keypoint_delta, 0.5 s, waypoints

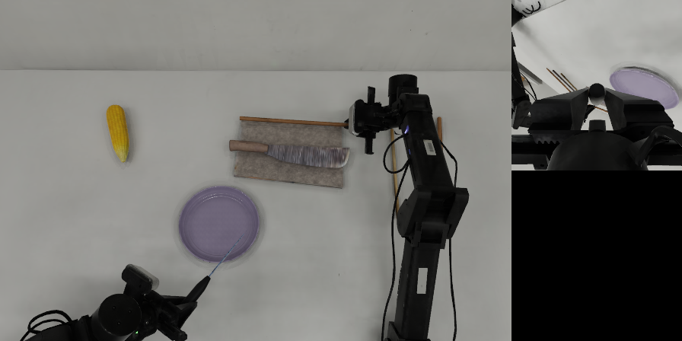R 245 843 574, -52 77 37, -8 39 -92, 10. L -136 746 99, 65 65 38, -75 48 46, 20. Camera 892, -1 89 46, 100 1 0

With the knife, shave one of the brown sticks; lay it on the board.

R501522504500507488501498507 L500500500515490491485509509
